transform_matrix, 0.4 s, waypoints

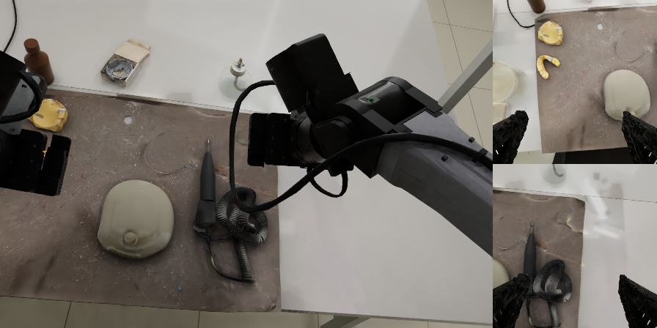R 324 -177 167, 46 -4 -88, -7 -100 1, 93. L 296 174 178, 46 -10 -88, -22 -98 0, 94. Camera -6 6 699, 48 -19 -86, -9 -98 16
right matrix: 0.883 -0.066 0.465 0.324 -0.056 -0.998 -0.035 -0.177 0.466 0.005 -0.885 0.167; gripper: 0.093
left matrix: 0.861 -0.217 0.460 0.296 -0.191 -0.976 -0.103 0.174 0.472 0.000 -0.882 0.178; gripper: 0.094

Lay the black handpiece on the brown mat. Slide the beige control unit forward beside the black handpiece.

right matrix: 0.883 -0.032 0.468 0.317 -0.026 -0.999 -0.019 -0.181 0.468 0.005 -0.884 0.175; gripper: 0.094
left matrix: 0.860 -0.216 0.462 0.296 -0.191 -0.976 -0.101 0.174 0.473 -0.001 -0.881 0.178
